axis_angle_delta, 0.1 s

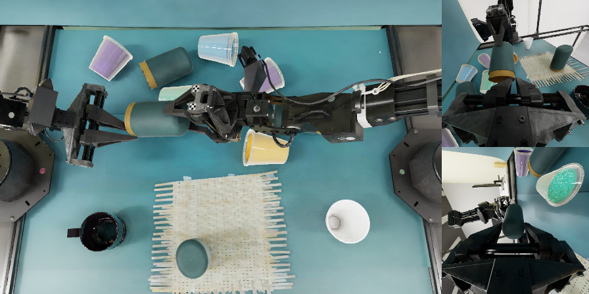R 78 81 153, 14 93 -35, -5 -35 -94, 56. L 58 173 117, -10 -97 -22, -99 13 -11, 7. Camera -129 4 677, 28 0 -96, 0 -100 0

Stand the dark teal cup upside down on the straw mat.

right gripper: 5.3
left rotation: 0.18 0.96 0.21 0.1; gripper: 0.5
